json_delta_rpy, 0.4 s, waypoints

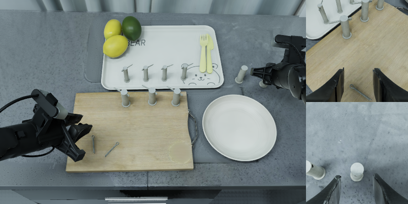R 469 -303 90, 64 -9 -76, -11 -99 2, 35. L 277 182 140, 54 -52 -67, -69 -72 0, 29. Camera 5 11 705, 51 2 -86, 3 -100 -1

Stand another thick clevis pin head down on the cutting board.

{"right": {"position": {"x": 23.0, "y": -4.0, "z": -45.1}, "rotation": {"roll": 0.2, "pitch": 0.4, "yaw": -5.7}, "grip": 0.36}, "left": {"position": {"x": 0.0, "y": 0.0, "z": 0.1}, "rotation": {"roll": -0.1, "pitch": 0.0, "yaw": 0.1}}}
